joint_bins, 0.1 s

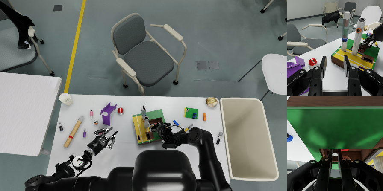R joints 71 7 -38 61 -42 -15 -31, 409 -52 54, 56 15 -82, -28 96 -1, 14. L joints 3 54 -39 -99 -44 -30 3, 308 227 201, 76 -60 -26, -62 -78 0, 38. Camera 28 29 1372, 41 3 -91, 6 -100 0

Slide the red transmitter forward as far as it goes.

128 127 128 129 128 127 127 0 128 128 128 128 128 128 128 111
